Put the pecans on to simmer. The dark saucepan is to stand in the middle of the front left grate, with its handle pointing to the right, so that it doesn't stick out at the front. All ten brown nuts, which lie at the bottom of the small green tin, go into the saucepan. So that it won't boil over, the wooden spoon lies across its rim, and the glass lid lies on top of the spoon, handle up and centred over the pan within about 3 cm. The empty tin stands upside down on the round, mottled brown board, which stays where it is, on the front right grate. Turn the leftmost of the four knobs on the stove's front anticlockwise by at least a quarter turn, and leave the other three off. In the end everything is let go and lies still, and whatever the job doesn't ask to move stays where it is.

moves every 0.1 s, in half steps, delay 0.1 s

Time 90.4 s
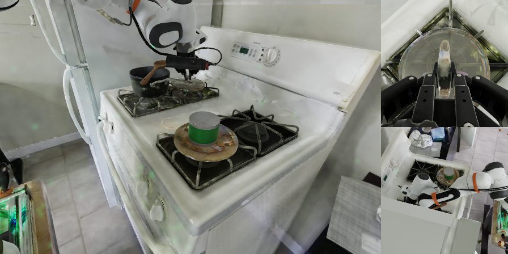C533 R500572469509586550599500483020e416488353

R515478496
R529456494
R545422494
R550388498
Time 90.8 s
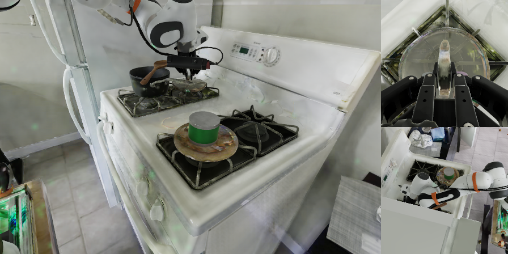C533 R503570468510587548598498482020e417487353

R535350502
R517326504
R499316506504498505490
R489316506504498505490
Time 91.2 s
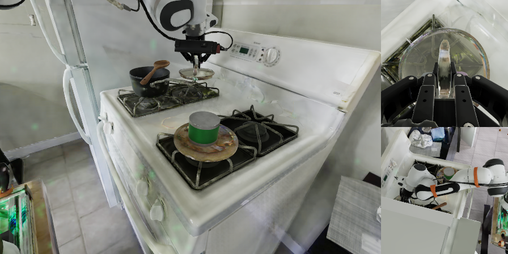C533 R510551467511587548598497482020e420485350

R469346494
R453376481501498502490
R416422461502500499490
R380456443502500496490
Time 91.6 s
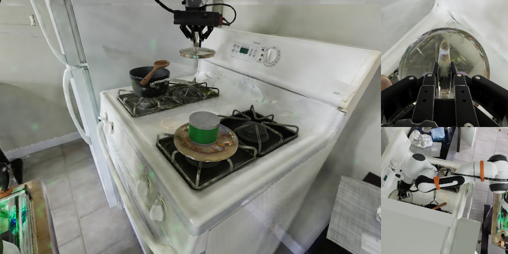C533 R507532466513586549598496482020e417479344

R351482426505500496490
R334494412506500498490
R326502400507500499490
R327504391508500501490
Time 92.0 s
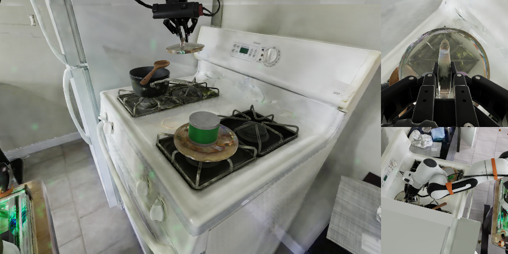C533 R490530460521585548597488479020e407467332

R333506392510498502490
R338510395509498505490
R367522410510496510490
R396532428510496510490
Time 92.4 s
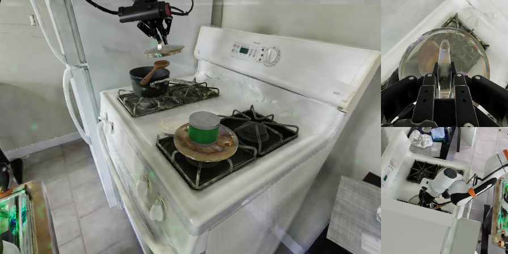C533 R470533448526584548596483477020e405458314

R432542449510496510490
R458548468509496508490
R475542482508498506490
R484530490507498505490
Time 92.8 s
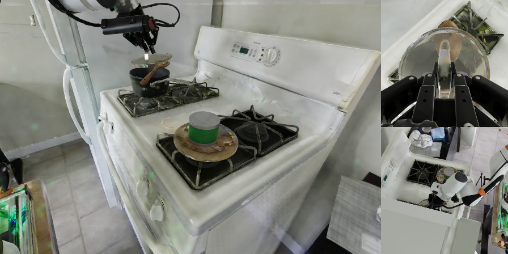C533 R462542442524583550597486478020e408455305

R489520496504500505490
R493514501504500505490
R497504505505500503490
R498498507505500503490
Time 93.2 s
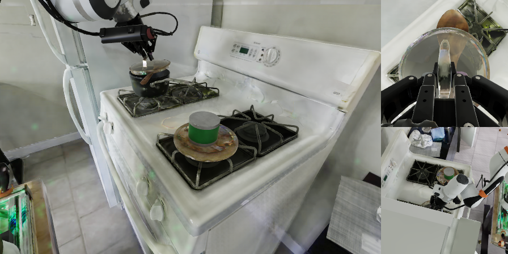C533 R461546441523583550597486478020e408455306

R498496507
R498494504
R498494504
R498494504
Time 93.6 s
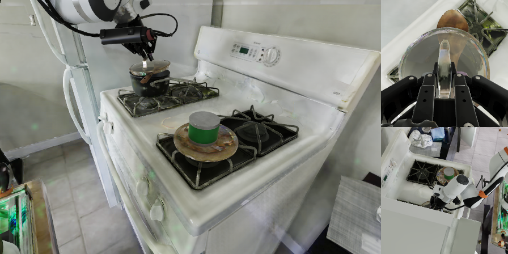C533 R461546441523583550597487478020e407455306

R498494504
R501494502
R503496500
hold
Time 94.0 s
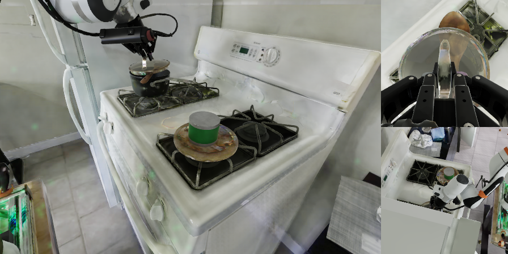C533 R461545442522583552597488478020e407455306

hold
hold
hold
hold
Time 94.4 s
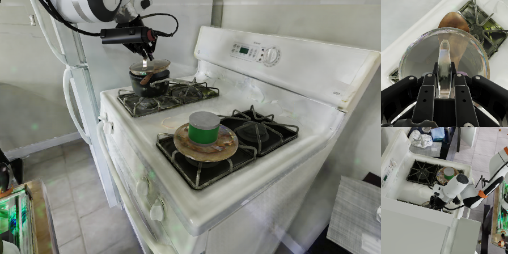C533 R461545442522583552597488478020e407455306

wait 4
R499498498500500500531
R499498498500500500531
R499498498500500500531
R497502497498500501523
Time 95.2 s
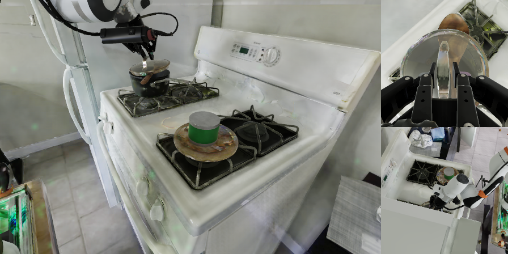C533 R461544442522582553597488478037e407455306

R499506496497500500514
R499508496497500500505
R499510496
R499510496
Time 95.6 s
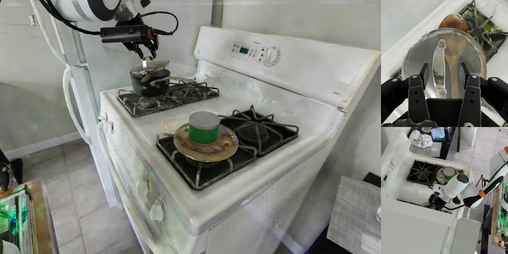C533 R461544442522582553597488478051e408455305

R499510496
R499508496
R500506497
R499504498
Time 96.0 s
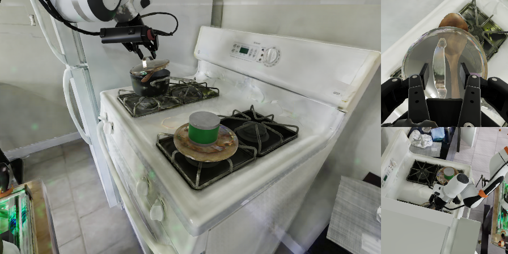C533 R461545442522582552597488478051e408455305

hold
R499480496
R496458493
R497434477500506503537
